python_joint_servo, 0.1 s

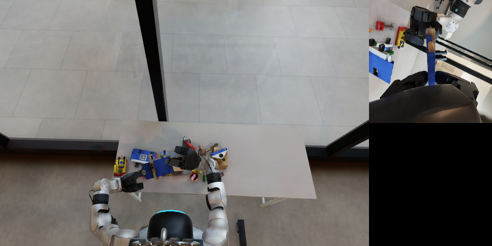R joints -51 -16 13 46 -95 -64 -80, 303 27 231, 8 95 -29, -36 30 88, 9, tips -19 82 125, -19 96 121, -51 43 53. L joints -22 43 -8 27 -76 74 -33, 269 136 171, 28 -69 67, 46 -51 -72, 21, tips 19 68 125, 15 90 124, 47 33 51. Camera 31 -30 1110, 45 -1 -89, 0 -100 2
right.servo_j([-0.882, -0.286, 0.235, 0.797, -1.661, -1.119, -1.396])
right.gripper.move(0.009)
right.move_thumb(-0.019, 0.082, 0.125)
right.move_index(-0.019, 0.096, 0.121)
right.move_middle(-0.051, 0.043, 0.053)
left.servo_j([-0.384, 0.753, -0.144, 0.463, -1.331, 1.293, -0.570])
left.gripper.move(0.021)
left.move_thumb(0.019, 0.068, 0.125)
left.move_index(0.015, 0.090, 0.124)
left.move_middle(0.047, 0.033, 0.051)

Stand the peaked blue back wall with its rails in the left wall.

right.servo_j([-0.881, -0.287, 0.235, 0.797, -1.661, -1.119, -1.394])
right.gripper.move(0.000)
left.servo_j([-0.382, 0.754, -0.142, 0.459, -1.330, 1.289, -0.572])
left.gripper.move(0.000)
left.move_thumb(0.019, 0.074, 0.123)
left.move_index(0.013, 0.086, 0.122)
